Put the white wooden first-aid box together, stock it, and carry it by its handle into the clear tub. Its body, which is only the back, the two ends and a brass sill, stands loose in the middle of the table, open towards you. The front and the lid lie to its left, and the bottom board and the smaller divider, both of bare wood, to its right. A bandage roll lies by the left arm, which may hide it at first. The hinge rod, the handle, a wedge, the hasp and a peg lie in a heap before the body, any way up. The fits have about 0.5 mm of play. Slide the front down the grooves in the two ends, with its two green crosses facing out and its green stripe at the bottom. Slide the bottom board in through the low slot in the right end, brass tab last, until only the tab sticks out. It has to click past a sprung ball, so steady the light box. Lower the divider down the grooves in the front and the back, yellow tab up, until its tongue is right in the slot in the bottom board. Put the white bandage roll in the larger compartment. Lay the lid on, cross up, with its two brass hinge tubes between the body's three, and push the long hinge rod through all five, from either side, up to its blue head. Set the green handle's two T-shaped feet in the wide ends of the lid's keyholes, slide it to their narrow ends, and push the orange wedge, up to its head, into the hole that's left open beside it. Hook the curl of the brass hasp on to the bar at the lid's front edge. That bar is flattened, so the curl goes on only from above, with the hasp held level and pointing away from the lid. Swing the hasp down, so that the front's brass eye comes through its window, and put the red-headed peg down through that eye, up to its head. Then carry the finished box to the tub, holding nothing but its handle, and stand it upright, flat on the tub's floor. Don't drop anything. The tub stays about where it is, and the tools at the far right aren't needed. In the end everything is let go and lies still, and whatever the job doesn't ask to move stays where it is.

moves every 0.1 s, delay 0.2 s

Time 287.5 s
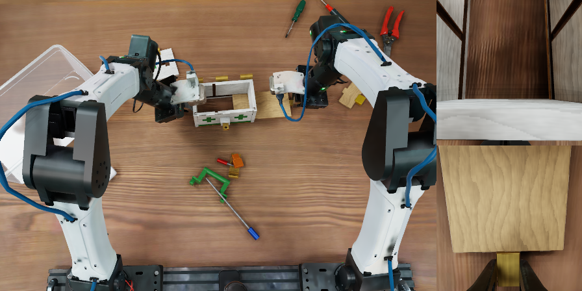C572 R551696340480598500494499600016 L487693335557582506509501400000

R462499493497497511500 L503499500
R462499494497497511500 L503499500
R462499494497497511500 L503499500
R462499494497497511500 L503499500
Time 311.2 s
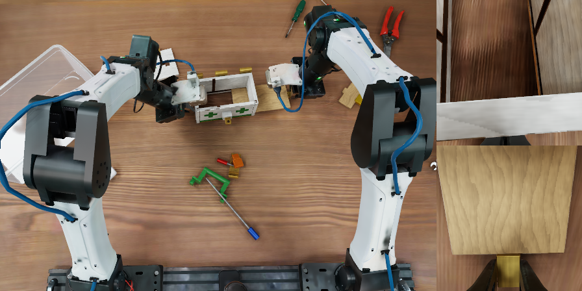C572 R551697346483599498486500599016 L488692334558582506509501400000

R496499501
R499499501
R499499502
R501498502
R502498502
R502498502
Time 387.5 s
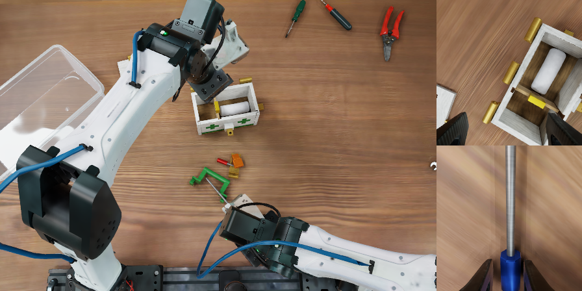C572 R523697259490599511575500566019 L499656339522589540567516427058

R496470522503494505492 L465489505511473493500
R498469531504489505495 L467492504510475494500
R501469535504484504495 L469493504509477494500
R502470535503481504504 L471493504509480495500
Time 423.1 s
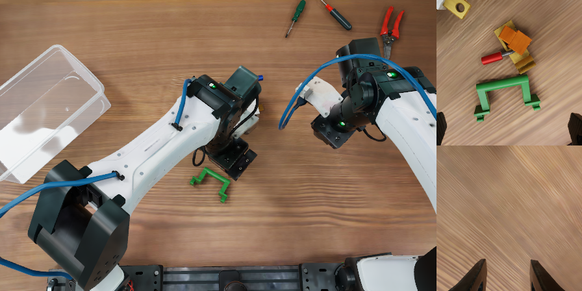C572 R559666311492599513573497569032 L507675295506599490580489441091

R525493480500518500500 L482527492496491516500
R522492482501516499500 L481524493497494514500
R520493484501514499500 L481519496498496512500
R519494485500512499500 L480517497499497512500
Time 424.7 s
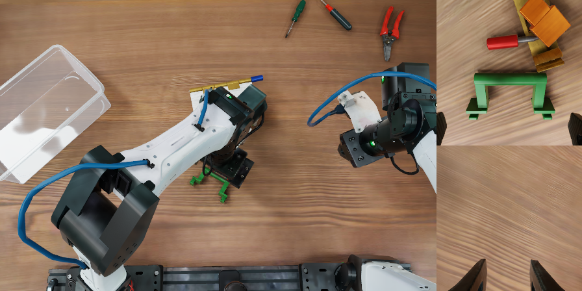C572 R569665301490598515591503541032 L502682293492599487587500450091

R509497496500502496500
R507499498500501497500
R505499499
R504500499
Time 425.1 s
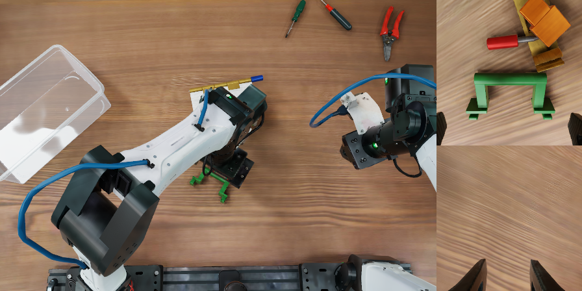C572 R571664300491598515592502540032 L502682293492599487587500450091

R502500499
hold
hold
hold
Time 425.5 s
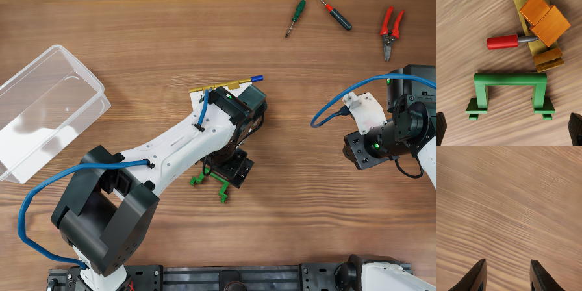C572 R572664300492598516592501539032 L502682293492599487587500450091

hold
L500501500
L500503500
L501508501
L502512501
L502517501
L501520500
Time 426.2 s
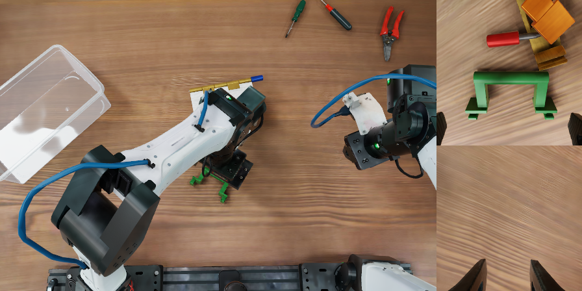C572 R572664300492599515592501540032 L502683292492599487587500450091

L500521499499499501500
L501520499
L501518500
L501516499
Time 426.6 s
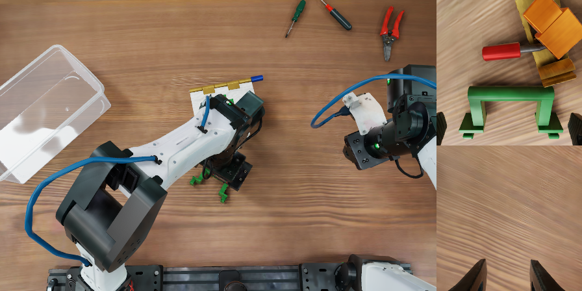C572 R572664300492599515592501540032 L502689292492599487587500450091

L501512499
L501510499
L502508500
L501507500
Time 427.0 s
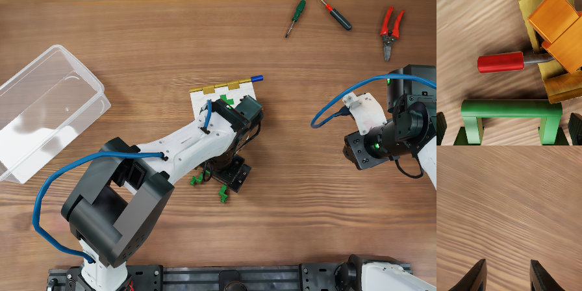C572 R572664300492599515592501540032 L501692292492599486587500450091

L502507500
L502506500
L502506500
L502506500
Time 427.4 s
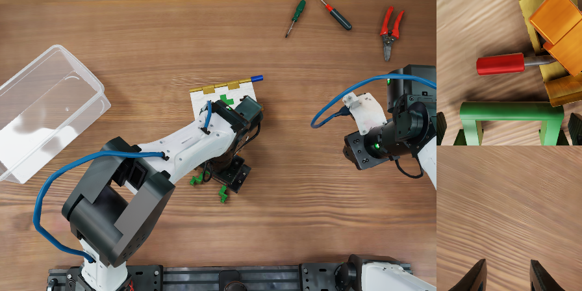C572 R572664300492599515592501540032 L501693292492599486587500451091

L502506500
L501505500
L501503500
hold
L501498500501500500494
L501498500501500500494
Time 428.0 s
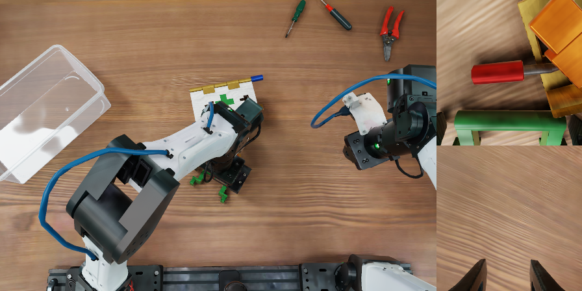C572 R572664300492599515592501540032 L502695292491599486587501451091

L501498500501500500488
L501498500500500500488
L501498500500500500488
L501499500500500500488
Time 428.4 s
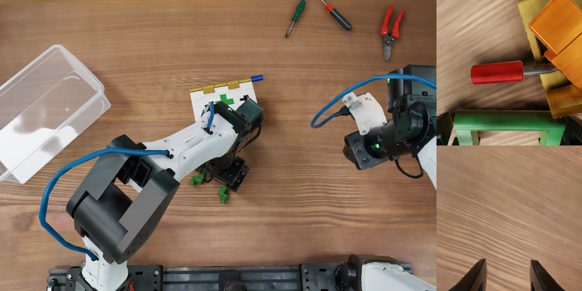C572 R572664300492599515592501540032 L502695292491599486587501451076

L501499501501500500488
L501499501500500500488
L500499500500500500494
L501499501500500500494
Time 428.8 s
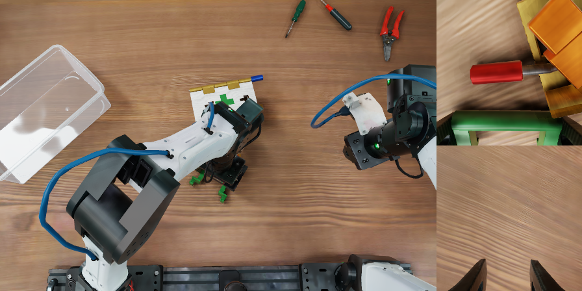C572 R572664300492599515592501540032 L502695292491599486587501451070

L501495501501500500494
L501491501501500499504
L501485502
L501479502
L505475508506499497500
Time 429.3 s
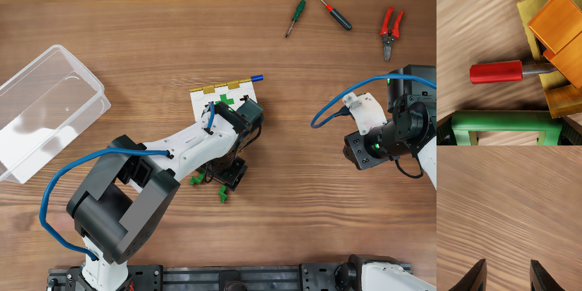C572 R572664300492599515592501540032 L501694291490598485587501451070

L508473514511498496500
L509470518517496495500
L508467522521494495500
L505464523524493496500
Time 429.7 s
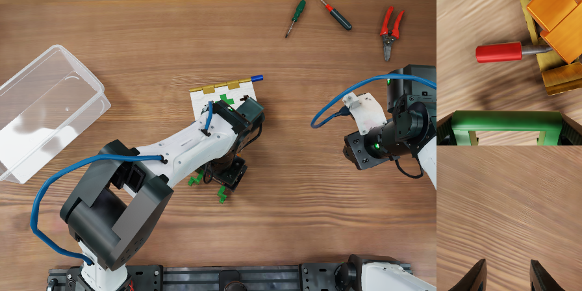C572 R572664300492599515592501540032 L502689292492599490588502452070

L500464520524491497500
L498465519524490498500
L496465519524490498500
L496463521524490498500
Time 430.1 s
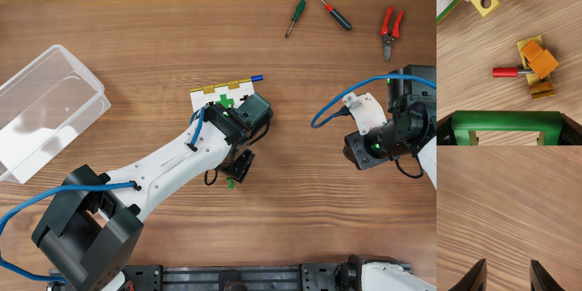C572 R572664300492599515592501540032 L506678299499599515591507459070

L495462521524489499500
L495461521525489499500
L496461521526489498500
L495461521526489498500
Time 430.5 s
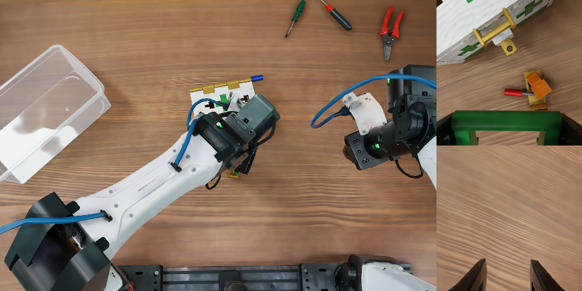C572 R572664300492599515592501540032 L508667305501592538594512469070

L493461521525489499500
L492464521525489499500
L492465521526488499500
L491467520526488499500
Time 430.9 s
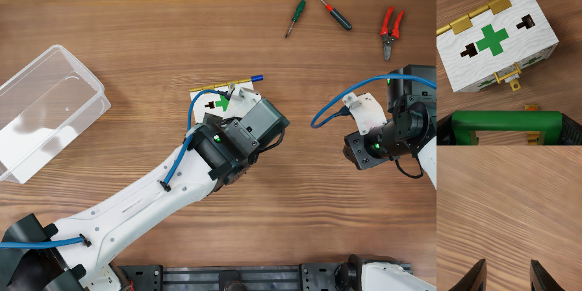C572 R572664300492599515592501540032 L510656311501580561597513481070

L491470519525488499500
L489474518525488500500
L489478518525488500500
L489484517525488501500
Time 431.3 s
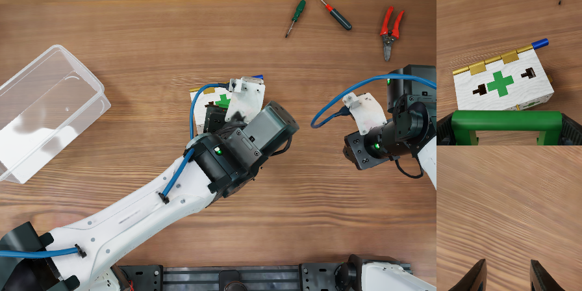C572 R572664300492599515592501540032 L512647318499561579599510493070

L488490516524488502500
L488501515522488504500
L488513515520488507500
L488528515518488509500
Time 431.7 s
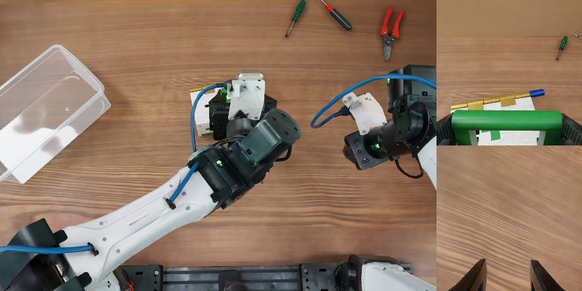C572 R572664300492599515592501540032 L513641324496534594600498505070

L487536514517487510500
L486532508509490513500
L485532505504491515500
L487523506505493510500
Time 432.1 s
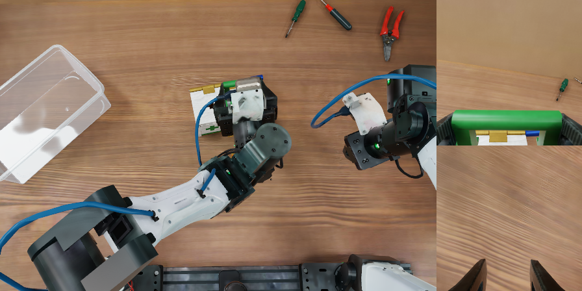C572 R572664300492599515592501540032 L514649329487512598599492515070

L489524507504494509500
L489527505501494511500
L489521505500495509500
L488516505499496508500
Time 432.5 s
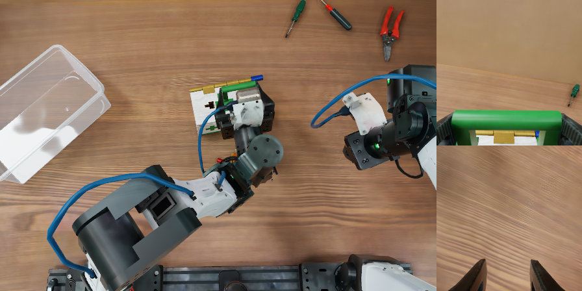C572 R572664300492599515592501540032 L513654331483504598598491518070

L488514506499497507500
L488513506499497506500
L487515506498497506500
L487514506498497506500
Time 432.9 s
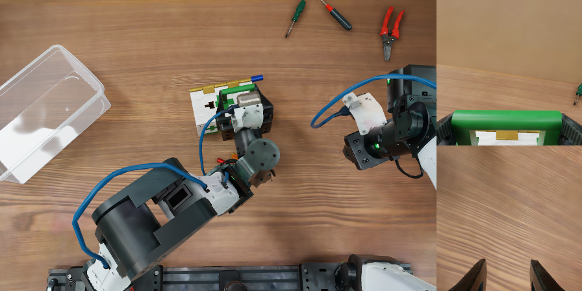C572 R572664300492599515592501540032 L513657332481502598598493519070

L487511506498497505500
L488510506498498505500
L490508504498498505500
L491508504498498505500
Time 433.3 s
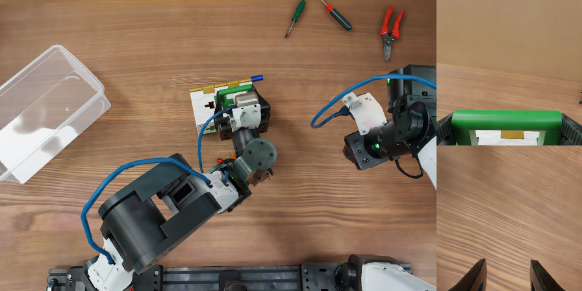C572 R572664300492599515592501540032 L512658332480502598598494520070

L491508503498498505500
L491508503498499504500
L493506502499499503500
L496503502
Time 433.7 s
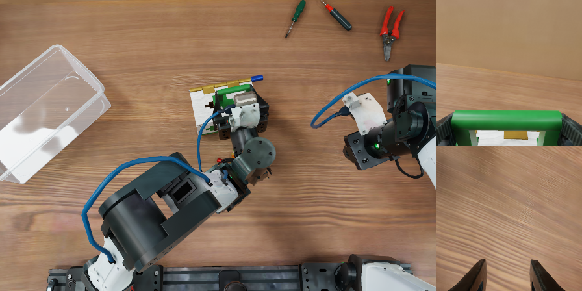C572 R572664300492599515592501540032 L510660333479502598598496521070

L499501501
hold
hold
hold
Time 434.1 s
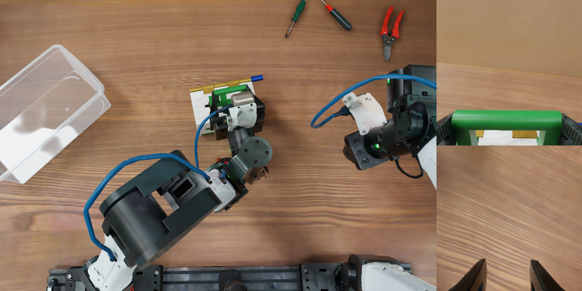C572 R572664300492599515592501540032 L509660333478502598598498522070

L500500500
hold
L500502500500500500500
L500503500499500501500
L500504500
L500505500
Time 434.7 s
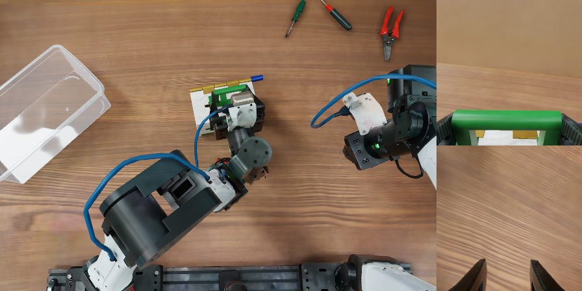C572 R572664300492599515592501540032 L509661333478502598598498522070

L500506500
L500507500498500502500
L501506500
L501506500
L501507500
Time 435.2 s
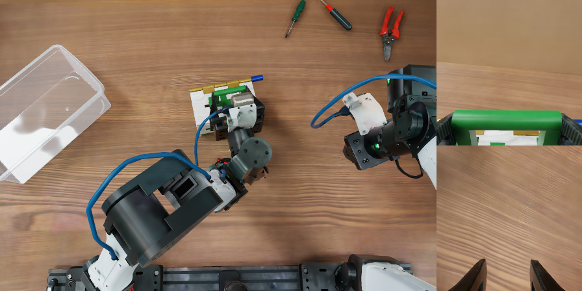C572 R572664300492599515592501540032 L509662333478503598598499522070

L501507500499501501500
L501506501
L501506501499500501500
L500505500
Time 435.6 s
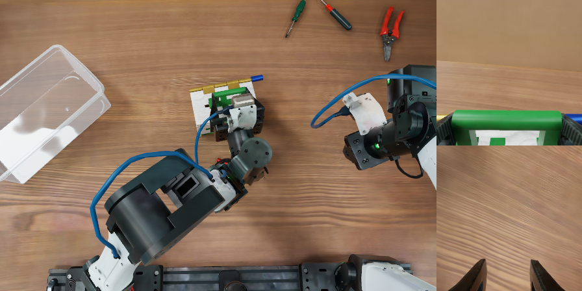C572 R572664300492599515592501540032 L509663333479503598598500521070

L500504500
L500502500
L500502500
hold
